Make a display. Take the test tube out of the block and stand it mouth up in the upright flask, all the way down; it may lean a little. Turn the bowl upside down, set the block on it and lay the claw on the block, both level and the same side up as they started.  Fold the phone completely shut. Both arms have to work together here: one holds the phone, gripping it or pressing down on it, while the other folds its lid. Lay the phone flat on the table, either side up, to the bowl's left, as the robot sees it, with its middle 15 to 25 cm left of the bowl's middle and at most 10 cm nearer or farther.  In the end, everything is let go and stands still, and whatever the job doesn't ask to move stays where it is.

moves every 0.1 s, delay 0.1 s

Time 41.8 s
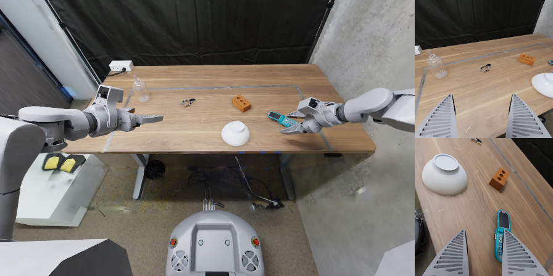C554 R590648383470581550549469581076e629556260 L439619372526563573594501466119e396582235 E500553

R545496521483507508500e469526556
R531505510485505508500
R524501511490504507500
R513499508495502504500
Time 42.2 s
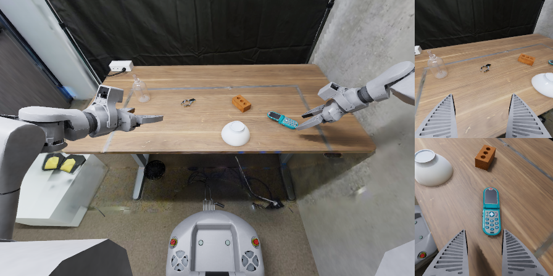C554 R607650386465588532558494581076e620565277 L439619372526563573594501466119e396582235 E500553

R504499505
hold
Re503495501
Re503495500
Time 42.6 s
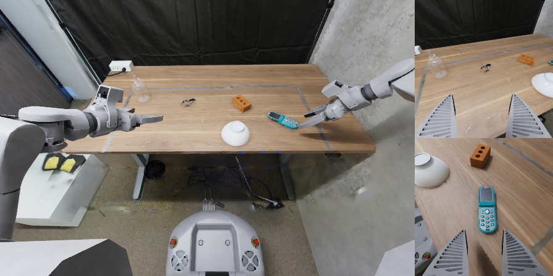C554 R610651387462588529560500580076e616565284 L439619372526563573594501466119e396582235 E500553

R503493504
R501495503
R500496502
R501497501
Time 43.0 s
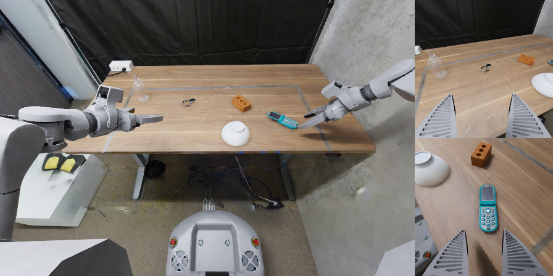C554 R610651387462588529560500580076e616564284 L439619372526563573594501466119e396582235 E500553

hold
hold
hold
hold
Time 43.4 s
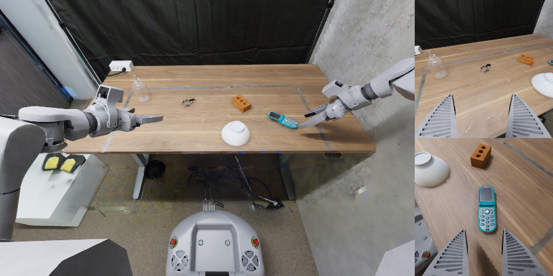C554 R610650388462588529560499580076e616564285 L439619372526563573594501466119e396582235 E500553

hold
R498503503
R496506507
R492513511
R490518514
R489520513
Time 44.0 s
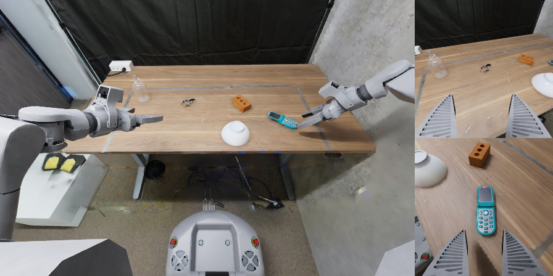C554 R609654390462588529560500580076e613565288 L439619372526563573594501466119e396582235 E500553

R489520513
R492517508
R494511505
R499507502500500499490
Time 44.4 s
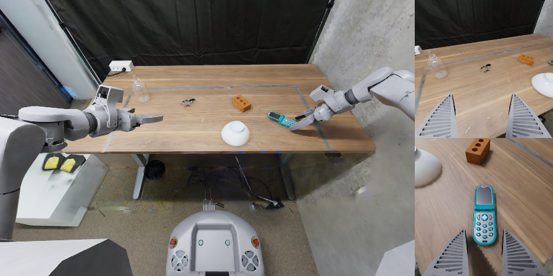C554 R605661394461588529560500580076e606567294 L439619372526563573594501466119e396582235 E500553

R500505501500500499490
R501503501500500499481
R501502501500500499481e503496500
R501501501500500499481e503496500
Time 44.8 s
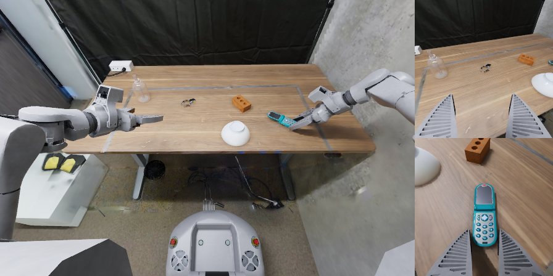C554 R605662394462588528560500580055e605568295 L439619372526563573594501466119e396582235 E500553

R503497503501500500481
R501499502501500500481
R500503498499500500490
R500502498499500500490
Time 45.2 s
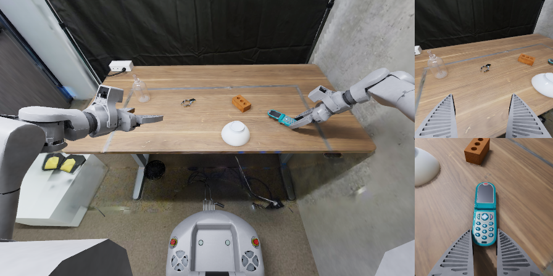C554 R605662395462588529560499580050e605567295 L439619372526563573594501466119e396582235 E500553

R500500500500500500490
hold
hold
hold
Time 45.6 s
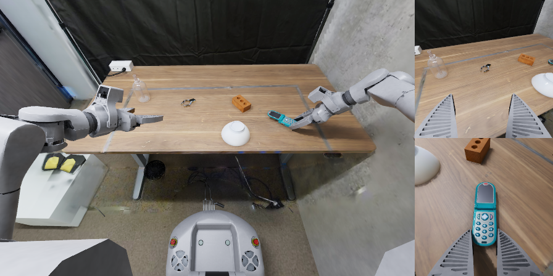C554 R605662394462588529560500580050e606567295 L439619372526563573594501466119e396581235 E500553

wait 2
R500495500 L502504501
R500491499 L504508502502500499500
R492484495 L507518505504501498490e498495486
R484478492500499500490 L513529505504502498490e499496485
R469473489499497499490 L514537507505502498481
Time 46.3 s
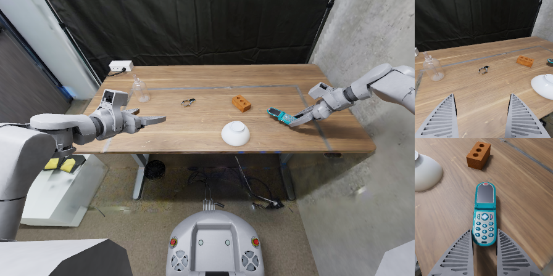C554 R602656395462588529559499581050e610565291 L442624374528559576593501464111e397581232 E500553

R458471488499497499490 L517540509507502497481
R444471488500495500490 L518541509507503496481
R439475486499495500490 L518540509507503496481
R434479487499495500490 L516539511507502497481
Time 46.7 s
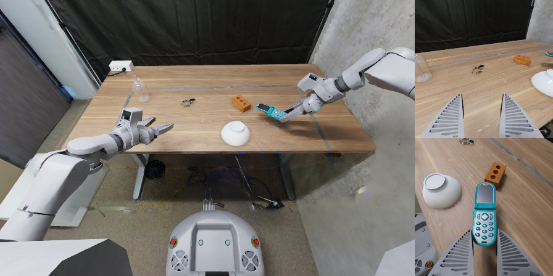C554 R583644391460588527555499584050e616563286 L450640378534550580592501460078e399583230 E500553

R432482489500495500490 L517537513507502497481
R427484491501494500490 L516532513507502497481
R425487491500494500490 L514529512507502497481
R425492490500494501490 L510521508505501498481
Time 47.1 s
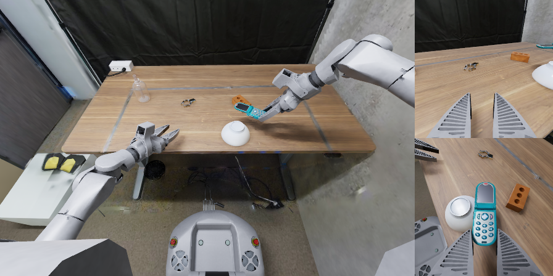C554 R559638387459588524550499587050e614563288 L457654382538542582590501457049e404589233 E500553

R425494491501494500490 L506514505503501498481
R425500489500494500490 L503506503502501499481
R425502490500494500490 L501502502501500500484
R427508491501494500490 L501500500500500500488
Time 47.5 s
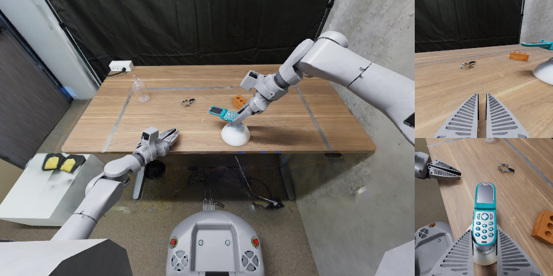C554 R526638381457588520542500591050e601569297 L459660384540537584590501456011e408592237 E500553

R426512492501494501490 L501500500500500500493
R432516492500495500490
R438518492500495500490
R452513494501496500490
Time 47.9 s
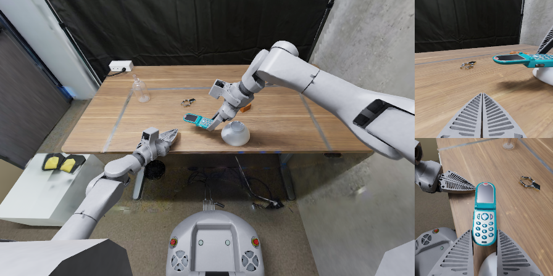C554 R498644377456588516535500594050e585574303 L460660384540537584590501456000e408592237 E500553

R465509497
R482504499
R494502499
R500502500
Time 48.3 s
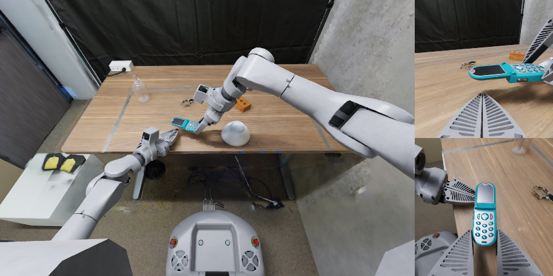C554 R486646376455588516532499595050e576576304 L460660384540537584590501456000e408592237 E500553

R501502500
R501502500
R501502500
R501502500
hold
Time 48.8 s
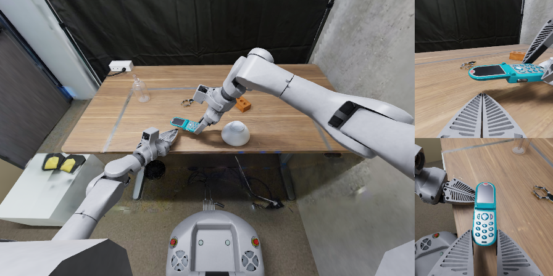C554 R486647376455588516532499595050e576576304 L460660384540537584590501456000e408592237 E500553

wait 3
R500504500
R500507500
R499515499
R499522499
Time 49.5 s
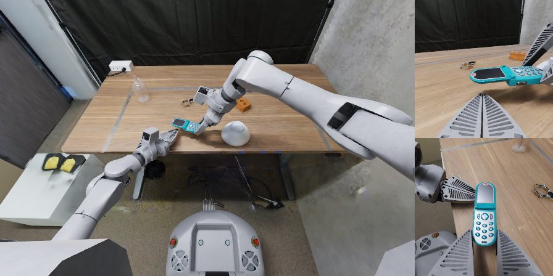C554 R487649377456588516532499595050e575577303 L460660384540537584590501456000e408592237 E500553

R499526499 L501497500
R499526499 L501495501
R499520499 L503491500500502500500
R498515498 L505486499500503500500
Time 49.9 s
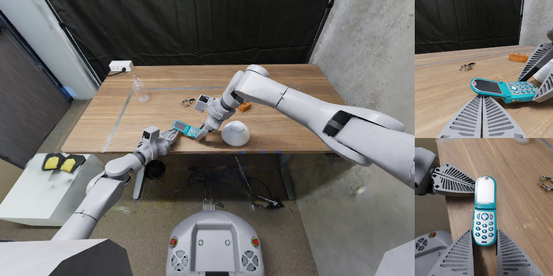C554 R487659377456588516533499595050e574579301 L461659385541537584589502455000e408592237 E500553

R498508499 L508481498
R499504499 L512481496499502500500
L515485493
L517489492
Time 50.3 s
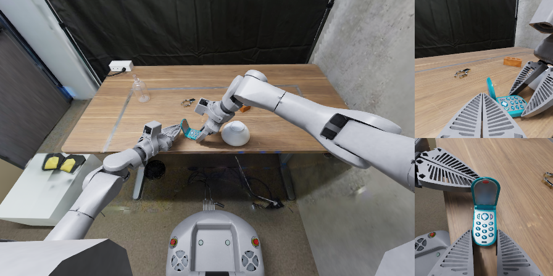C554 R487662376456588516532499595050e574580300 L465652384544537582588502452000e407591236 E500553

L520497490
L521502490
L518506491
L516509492
